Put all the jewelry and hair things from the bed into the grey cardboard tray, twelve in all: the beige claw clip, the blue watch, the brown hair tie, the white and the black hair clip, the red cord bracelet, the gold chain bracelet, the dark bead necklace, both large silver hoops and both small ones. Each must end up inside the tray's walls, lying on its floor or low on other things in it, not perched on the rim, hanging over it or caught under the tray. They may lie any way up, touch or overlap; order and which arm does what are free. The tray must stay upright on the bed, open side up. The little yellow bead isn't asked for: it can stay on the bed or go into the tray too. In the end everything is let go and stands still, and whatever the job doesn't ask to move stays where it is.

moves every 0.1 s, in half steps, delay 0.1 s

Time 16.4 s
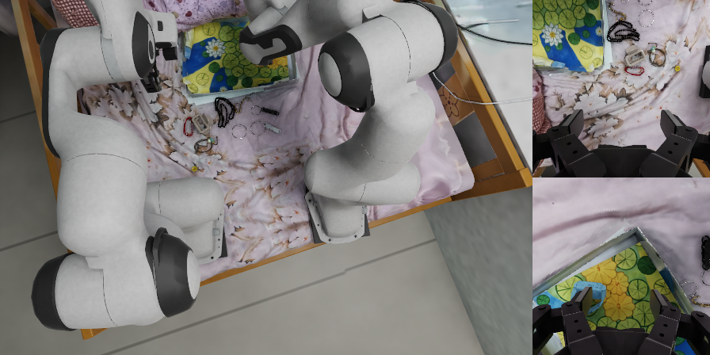C581 R504777389514599497458503409064e545637318 L429722348498600499513499401085e448636231

R493502410499488514500
R497500432499490512500
R497502430502490511500
R498506428502488511500
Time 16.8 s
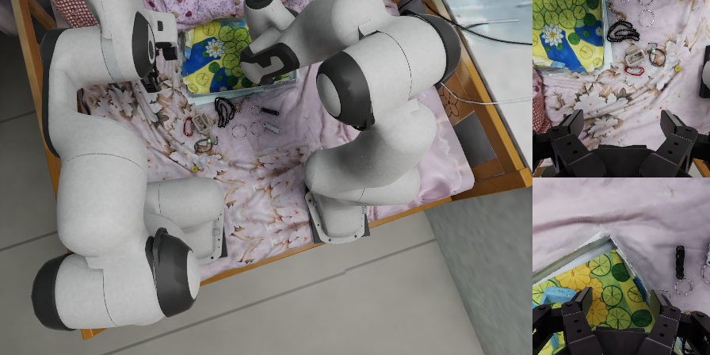C581 R503778377510599497462501407064e543634310 L429722348498600499513499401085e448636231

R496512417501488513500
R498508436502490511500
R497516438504490509500
R496522438504490511500
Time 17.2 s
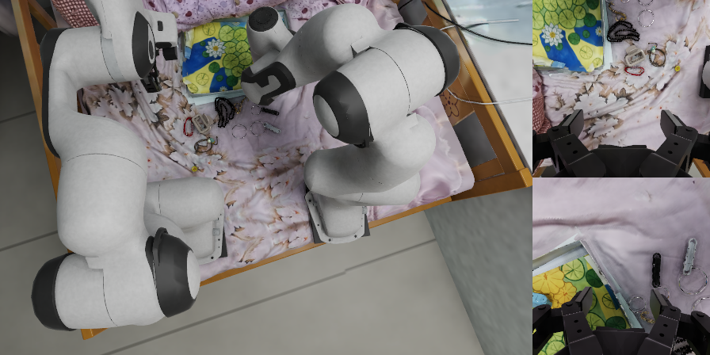C581 R502780366507600498466500406064e542632304 L429722348498600499513499401085e448636231

R492528433504488511500
R492524443502490511500
R493528459502492509500
R493528478503494507500
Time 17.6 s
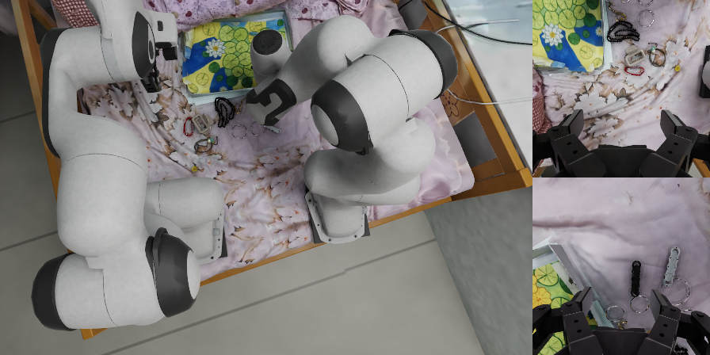C581 R502785356504600499470500405064e541632302 L429722348498600499513499401085e448636231

R490532488503494507500
R488536491500496508500
R484538490496498509500
R480538489493500511500
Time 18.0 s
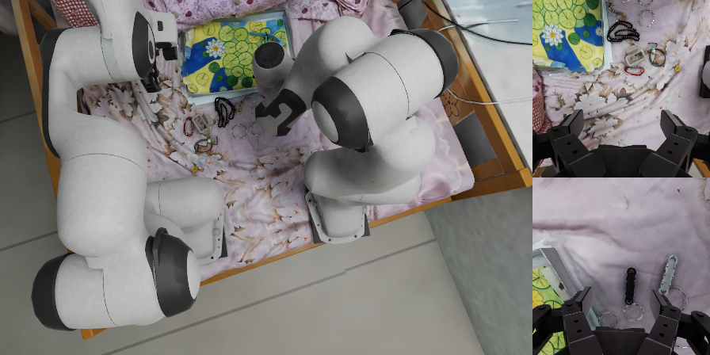C581 R504787353504600503474504404064e541632303 L429722348498600499513499401085e448636231

R479538491494500509500
R479536493494500509500
R479534493494500509500
R478532497494500509500
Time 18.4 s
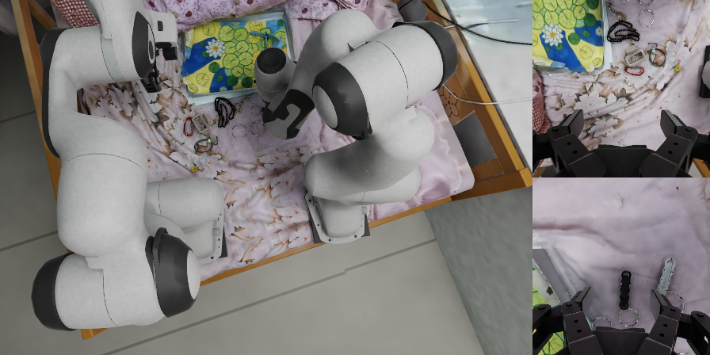C581 R504791351503600502475503403064e542633308 L429722348498600499513499401085e448636231

R480528500494500507500
R481522504496500507500
R480518506497500505500
R482516508497500505500
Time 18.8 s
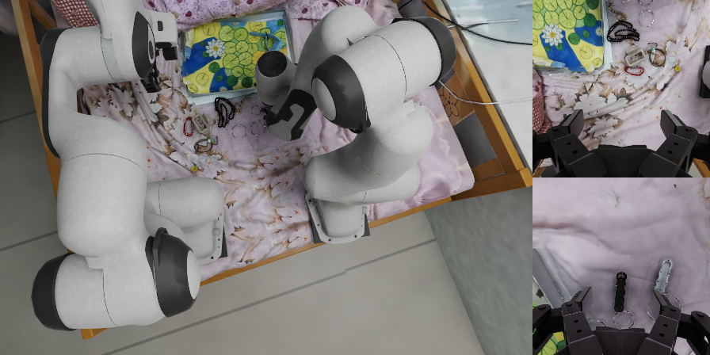C581 R503792350502600502475502403064e542634310 L429722348498600499513499401085e448636231

R482516508497502505500
R481516510497502505500
R484516509495502505500
R486514507495500503500
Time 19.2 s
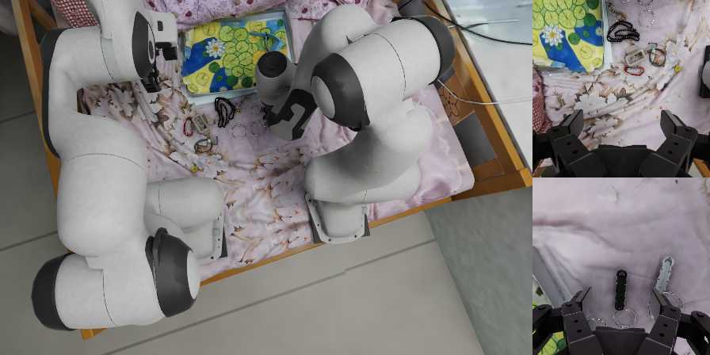C581 R502793350501600502475502403064e541635312 L429722348498600499513499401085e448636231

R491510504
R497506503
hold
R504496501
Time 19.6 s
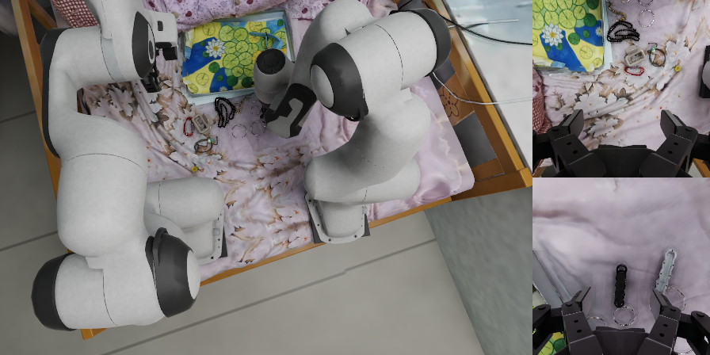C581 R500795351500600500474500403064e541636316 L429722348498600499513499401085e448636231

R506494501
R504494501
R504494501
R504494501
R504494501
R504494501
R504494501
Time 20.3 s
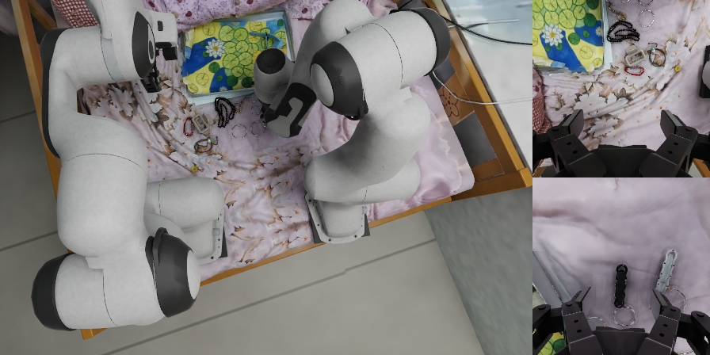C581 R500795351499600499475499403064e541637316 L429722348498600499513499401085e448636231

R504496501502502500464
R504498501502506500464
R504498501502508500464
R504500501502510500479
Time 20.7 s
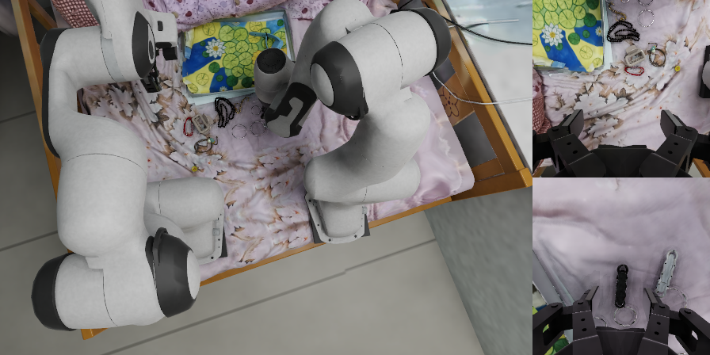C581 R501795351499600500475499403041e541637316 L429722348498600499513499401085e448636231

R502506498502510498495
R501512496502508498500
R499518494500506500500
R494522492500506500500
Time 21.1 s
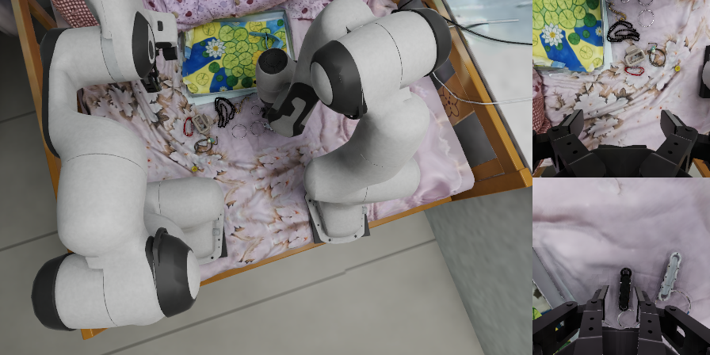C581 R502795352500600501473501404028e541637316 L429722348498600499513499401085e448636231

R492524492498506502500
R490528492498506502500
R490526492496506501500
R490526492496506501500
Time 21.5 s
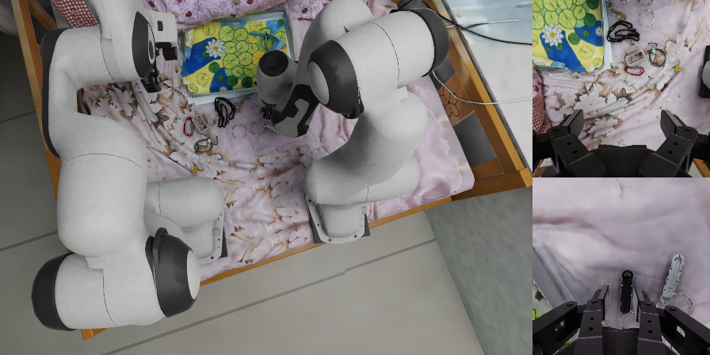C581 R502796352500600502473502404028e541637316 L429722348498600499513499401085e448636231

R487524493496506501500
R487522493496506501500
R487520495496506501500
R487520495496506501500
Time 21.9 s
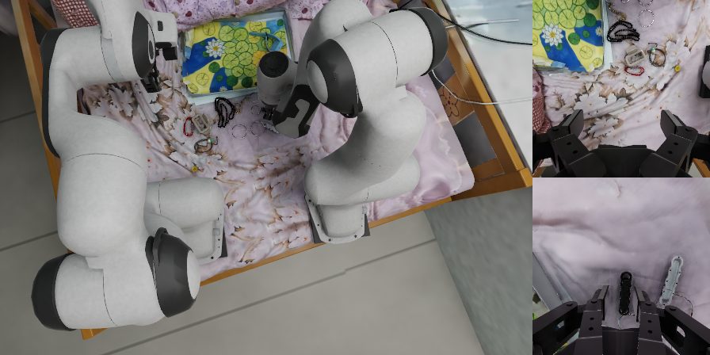C581 R503797352500600502472502404028e540637317 L429722348498600499513499401085e448636231

R488520497
R490516498
R494510501
R498502502
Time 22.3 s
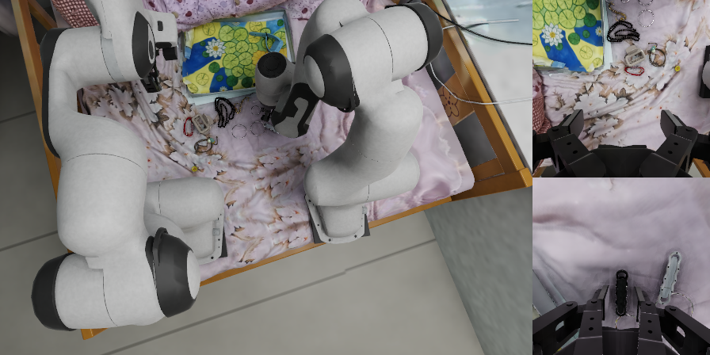C581 R501799351500600500470500404028e539639320 L429722348498600499513499401085e448636231

hold
R502494502
R504494501
R504494501
R504494501
R504494501
R504494501
R504494501
R504494501
R504494501502498500472
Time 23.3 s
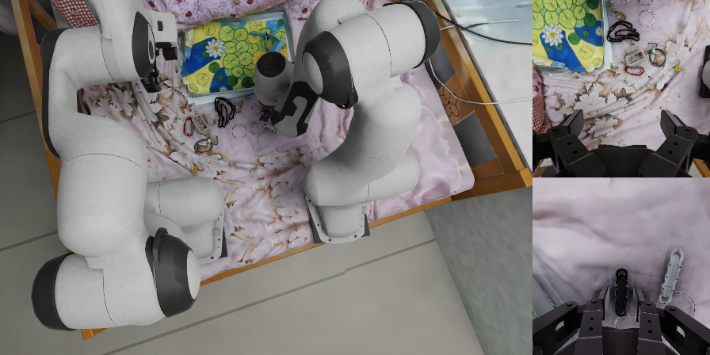C581 R501800351499600500470500405028e539640321 L429722348498600499513499401085e448636231

R504494501502498500472
R504494499502500500473
R503496497500500498487
R503496497500500498487
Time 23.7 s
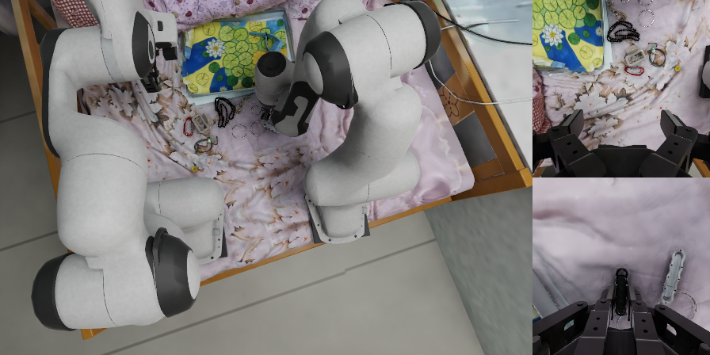C581 R501799352499600500471500404013e539640321 L429722348498600499513499401085e448636231

R503498495500500500487
R502498492
R501500494
hold
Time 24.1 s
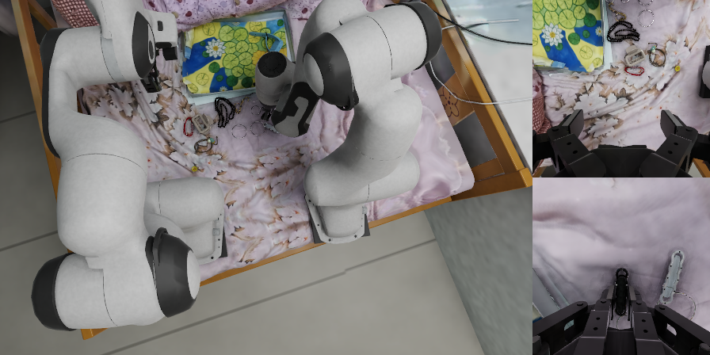C581 R501799352499600501471500404013e539639321 L429722348498600499513499401085e448636231

hold
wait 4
R498476502
R495452503
R478424526498506498490
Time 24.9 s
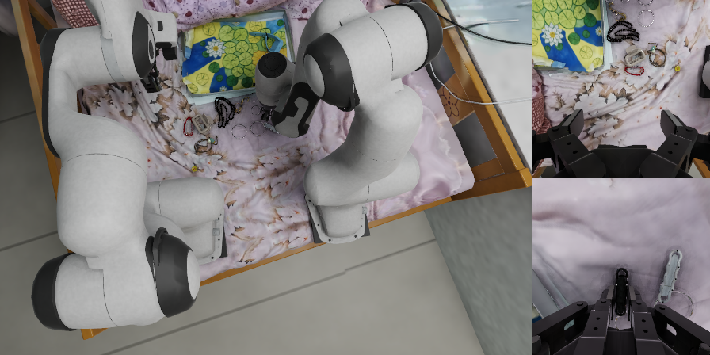C581 R500798351498600500470500405013e540638319 L429722348498600499513499401085e448636231

R469404548501508496490
R461416563501508494490
R451436571501506496490
R441460571498508498490
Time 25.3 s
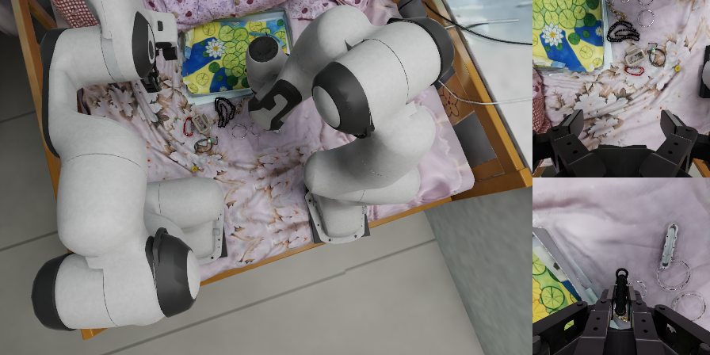C581 R495786358500600502465502406013e541634309 L429722348498600499513499401085e448636231

R431480571493510503490
R421494568491512504490
R413508567489512504490
R411522568487512505490
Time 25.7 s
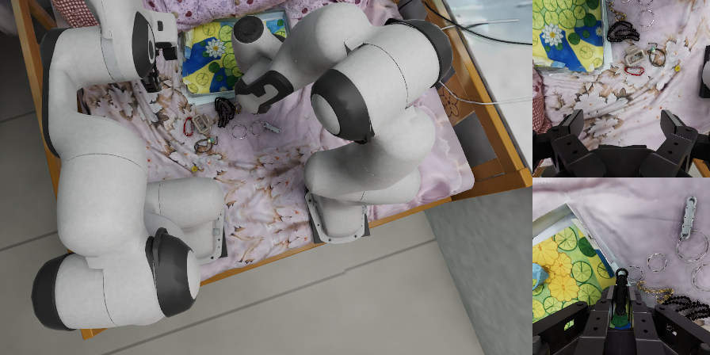C581 R488779369501600506461506408013e540634308 L429722348498600499513499401085e448636231

R411534570487512505490
R412540573487510505490
R414550575487510503490
R414556573489510502490
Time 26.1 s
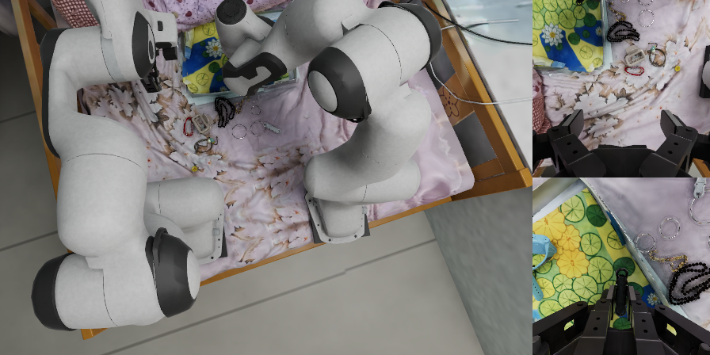C581 R478779378500600505456505411013e539638318 L429722348498600499513499401085e448636231

R419560568489510502490
R435556553489508502490
R450562540489506502490
R463564529492506500490e470556563
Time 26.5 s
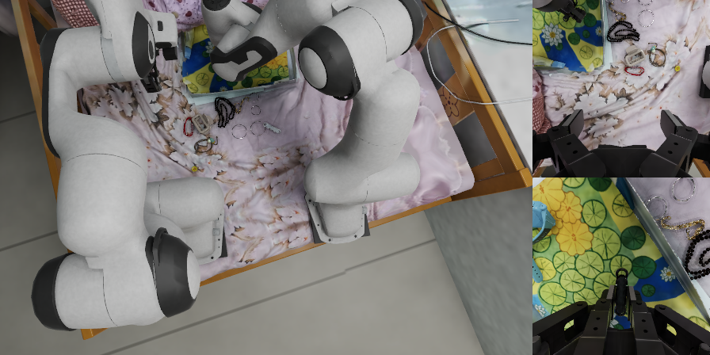C581 R468783387500600504451503413013e536644328 L429722348498600499513499401085e448636231

R470564522494504501490e470552553
R473560519494504499490
R472554516494502501490
R472548516
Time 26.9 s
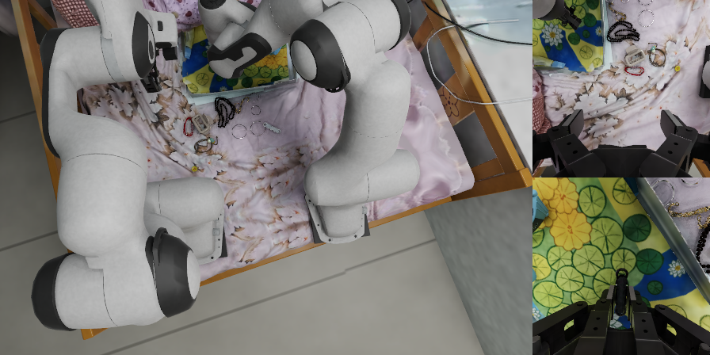C581 R466788390500600502449502414013e533649333 L429722348498600499513499401085e448636231

R476546515496502501490
R478546516
R479548514
R477546513
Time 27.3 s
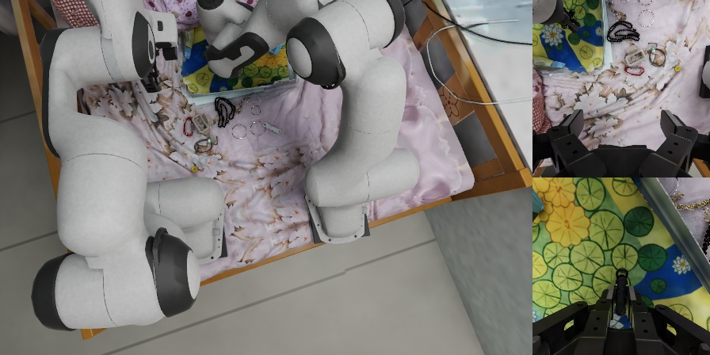C581 R465791391501600502449502414013e532651335 L429722348498600499513499401085e448636231

R479540512
R479536510
R482532508
R484530507
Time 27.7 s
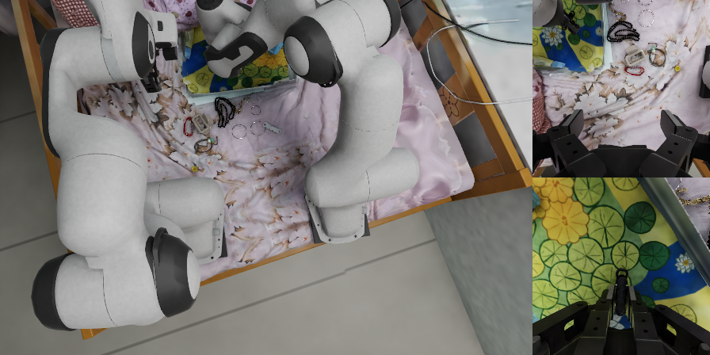C581 R464792392501600502449502414013e531652336 L429722348498600499513499401085e448636231

R484528507
R484528507
R487528505
R489524504
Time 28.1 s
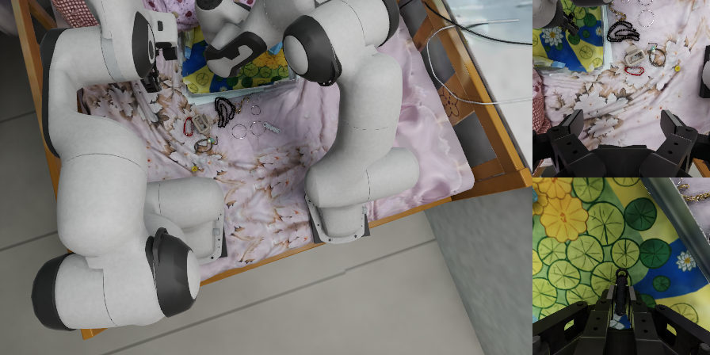C581 R464794392501600502449502414013e530654337 L429722348498600499513499401085e448636231

R493516503
R498504502
R500496500
R502490498
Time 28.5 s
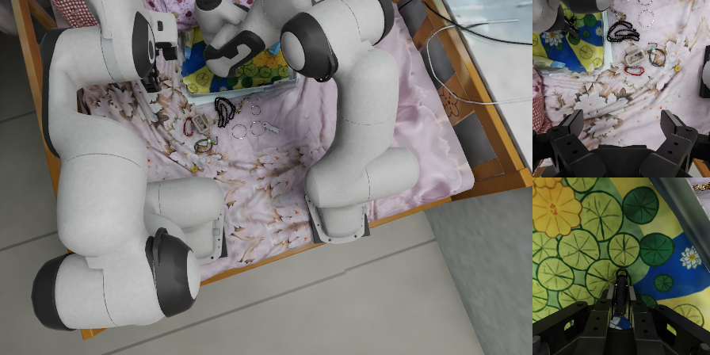C581 R462797393500600500448500414013e530657340 L429722348498600499513499401085e448636231

R502490498
R505490497
R505492497
R505492497
R505492497
R505492497
R505492495
R505494495
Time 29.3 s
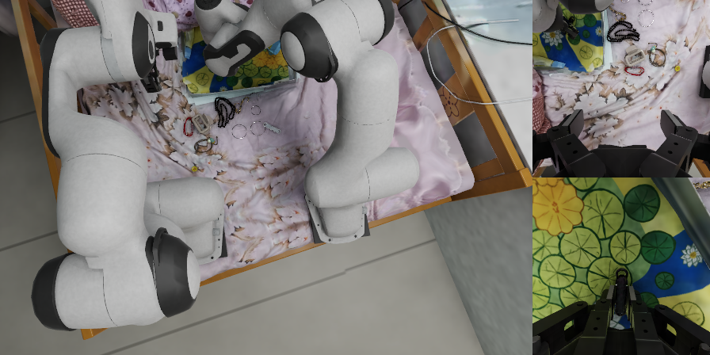C581 R462797393500600501448500414013e530657340 L429722348498600499513499401085e448636231

R506498493
R506500491
R504500493
R503500497
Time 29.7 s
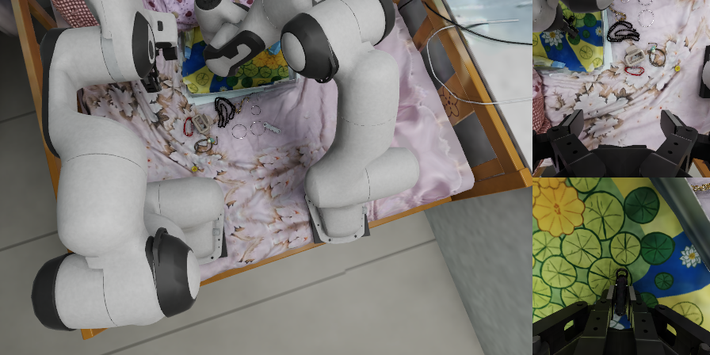C581 R462796393500600501449501414013e530656339 L429722348498600499513499401085e448636231

hold
hold
hold
R500500500500502502515
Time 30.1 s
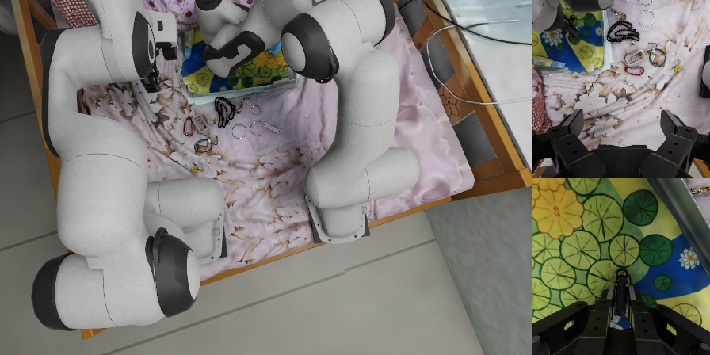C581 R463796392500600501449501414013e530656339 L429722348498600499513499401085e448636231

R500500500500502502515
R500498500500502502515
R500494500500502502508
R504470493
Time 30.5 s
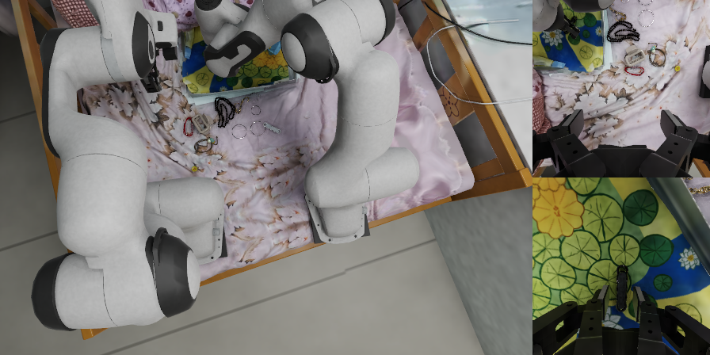C581 R463796392500600501449501414028e530655339 L429722348498600499513499401085e448636231

R509446486
R527440463497500497500
R542442440495500495500
R554450422493500494500
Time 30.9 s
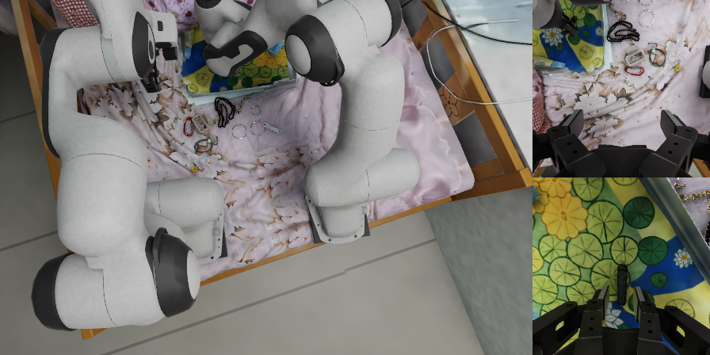C581 R464791391500600502449502414028e532652336 L429722348498600499513499401085e448636231

R545468434493498496500
R548478431493498496500
R551486429493496496500
R554490422492496498500
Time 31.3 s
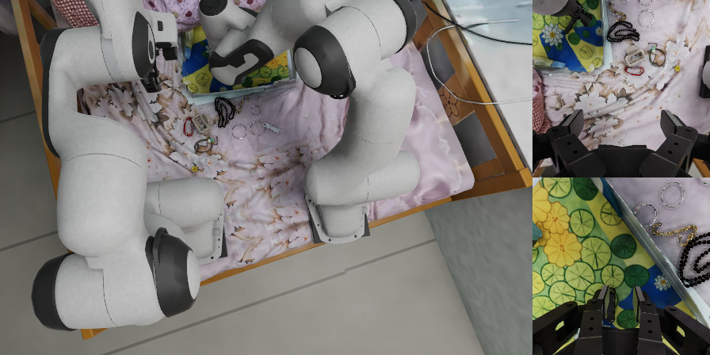C581 R471786382504600500448503414028e535645328 L429722348498600499513499401085e448636231

R541492437494496499500
R543492436494496501500
R543494434494496501500
R549496427494496501500
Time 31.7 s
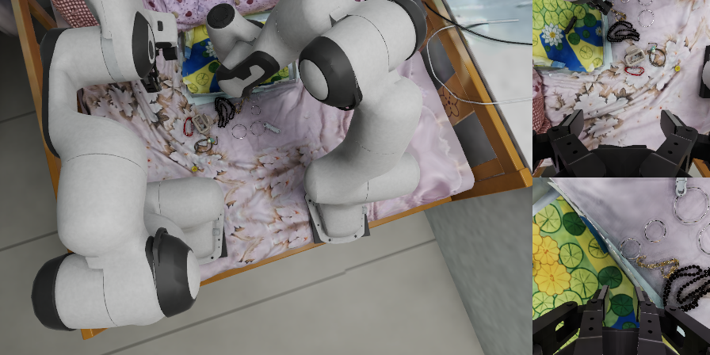C581 R478786371508600498449502414028e536640322 L429722348498600499513499401085e448636231

R537494443496496501500
R540496441498494500500
R541496437498494500500
R546498430496494499500
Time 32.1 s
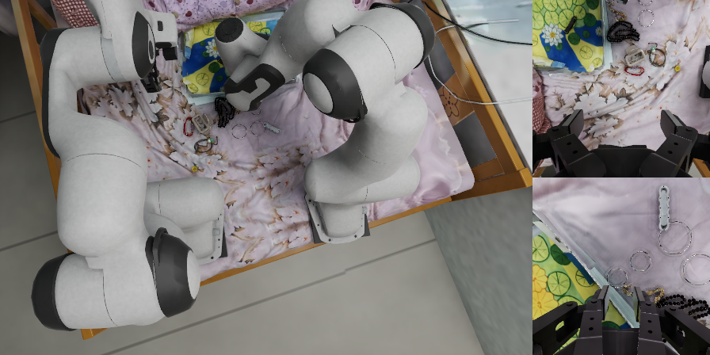C581 R486787362510599496450502414028e537637316 L429722348498600499513499401085e448636231

R535498444
R539498445
R539502443498496502500
R542504440496496499500
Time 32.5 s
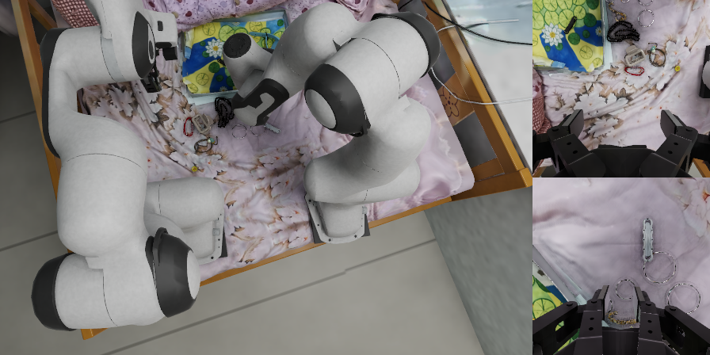C581 R492788352512599494451501413028e538635310 L429722348498600499513499401085e448636231

R536502451
R528506459
R521508470500494502500
R516510473
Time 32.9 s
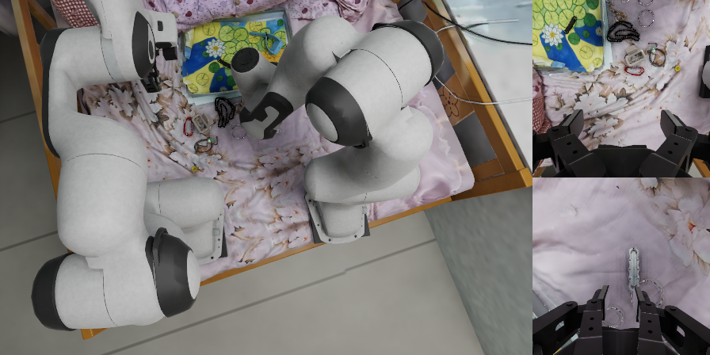C581 R499790343515599493451501413028e538633305 L429722348498600499513499401085e448636231

R511510478
R507508485
R504506491
R503504497
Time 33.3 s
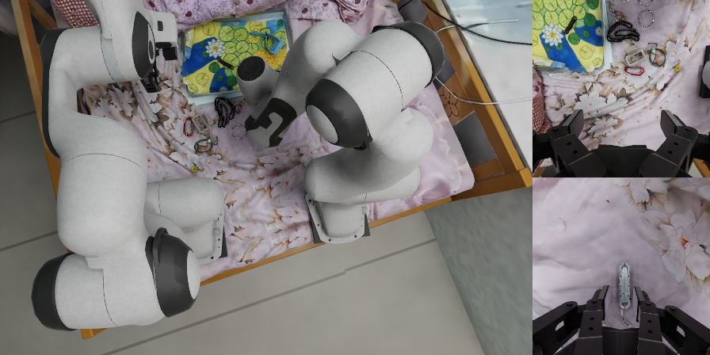C581 R502792338515598491452500412028e538633305 L429722348498600499513499401085e448636231

R502504498
R504506499502498500500
R504506499
R500504502
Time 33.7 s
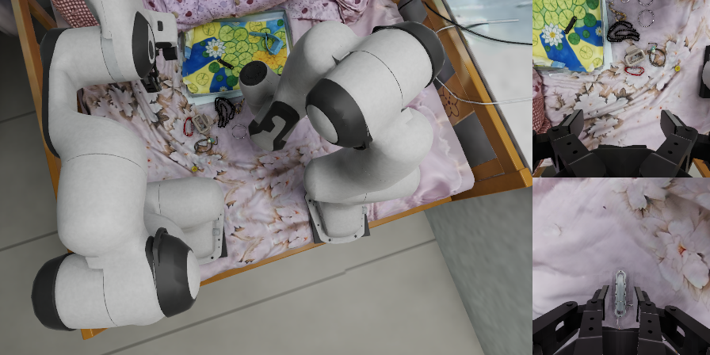C581 R504793336516598491453500412028e538633305 L429722348498600499513499401085e448636231

R495502505
R492500508
R490500510
R490500510
R490500510
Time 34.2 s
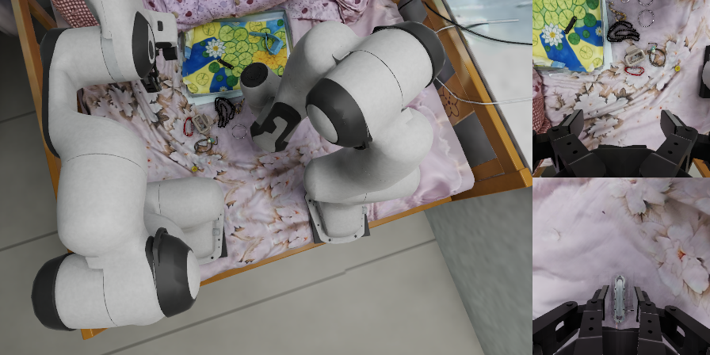C581 R505793335516598491453500412028e538633305 L429722348498600499513499401085e448636231

R492500508
R492500506
R493502503
R493502503
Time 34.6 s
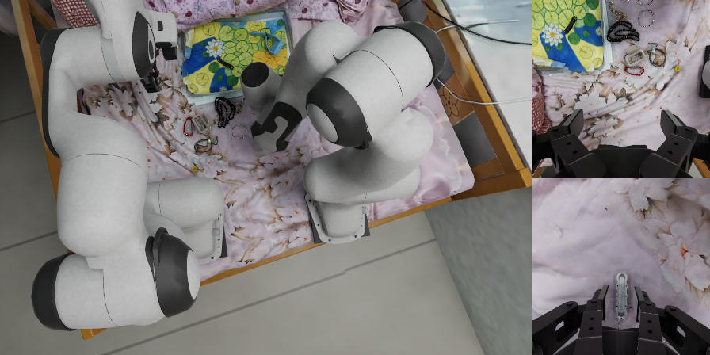C581 R504793336515599492453500412028e538633305 L429722348498600499513499401085e448636231

R494502501
R494502501
R496502501
R496502501
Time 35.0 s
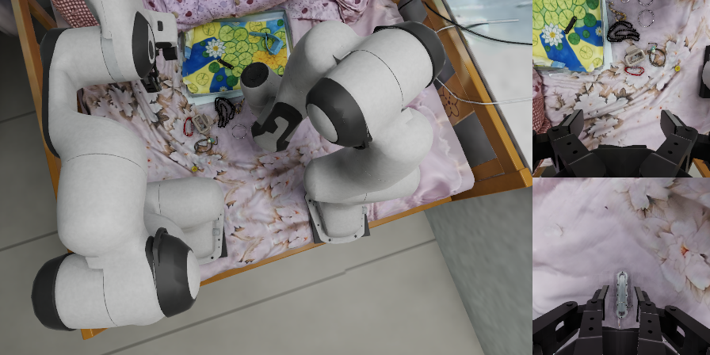C581 R504793336515599493453501412028e538633305 L429722348498600499513499401085e448636231

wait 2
R498504498
R501504496
R501504496
R499510496
R499516496
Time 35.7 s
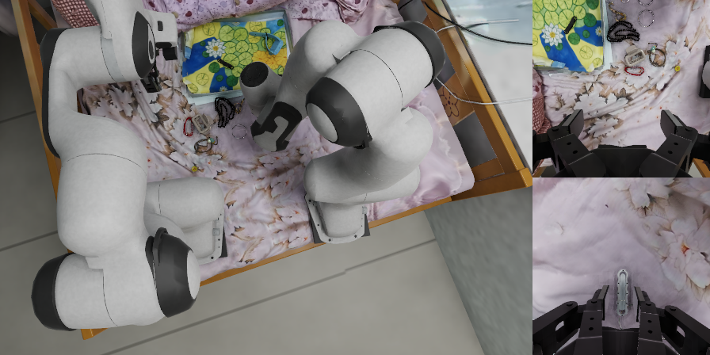C581 R504793337515599493453501412028e538633306 L429722348498600499513499401085e448636231

R498520498
R497520497
R494520499
R492520500
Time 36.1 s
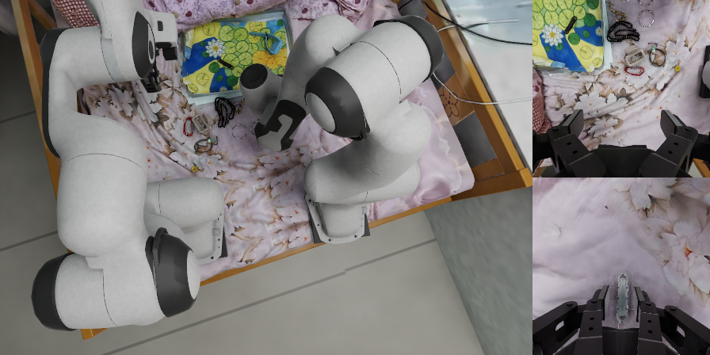C581 R504795336516598493453501412028e538634309 L429722348498600499513499401085e448636231

R492516500
R492514500
R490508500
R492504500
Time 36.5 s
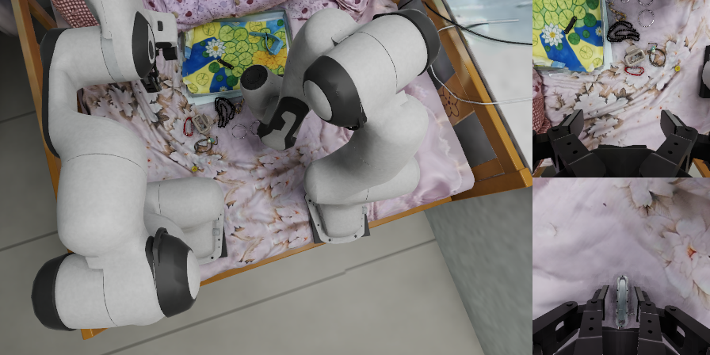C581 R505798336516598492453500412028e538636313 L429722348498600499513499401085e448636231

R492502500
R491500502
R491500502
R494500501
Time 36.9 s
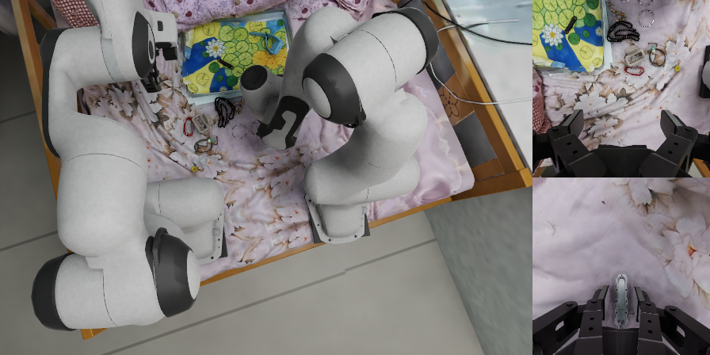C581 R504798336516598492453500412028e538636314 L429722348498600499513499401085e448636231

hold
hold
hold
R500500500500500500472
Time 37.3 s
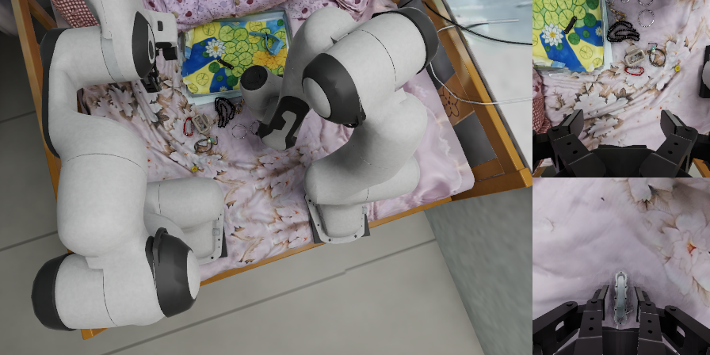C581 R503798336515599492453500412028e537636314 L429722348498600499513499401085e448636231

R500500500500500500472
R500500500500500500473
R500500500500500500487
R500500500500500500487
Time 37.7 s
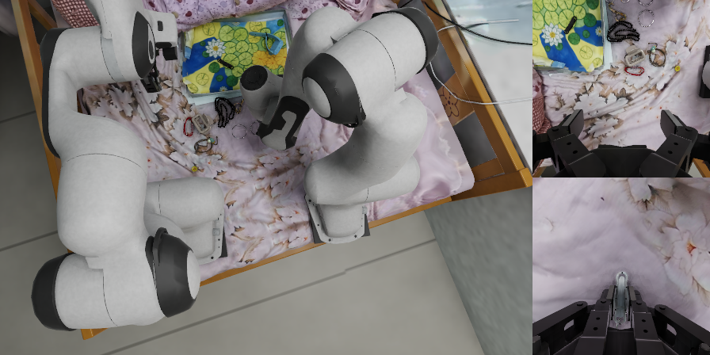C581 R503798336515599492453500412013e538636314 L429722348498600499513499401085e448636231

R500500500500500500487
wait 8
R502478509
R503456515
R505432550
R518410586
R527410607505494495490
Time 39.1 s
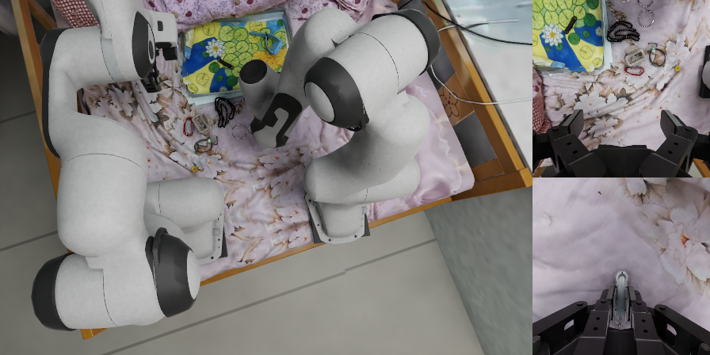C581 R501795338513599489452497413013e538635312 L429722348498600499513499401085e448636231

R531420607505496495490
R526434594503496497490
R522450585
R520460584
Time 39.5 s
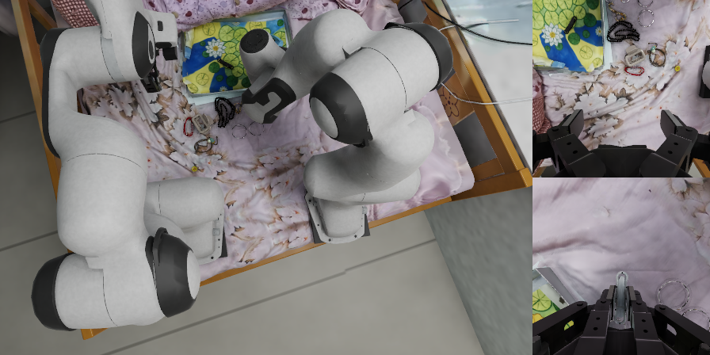C581 R503786355514599493453501412013e540633305 L429722348498600499513499401085e448636231

R518466584
R515476587
R512488591494496499490
R509498590494494501490
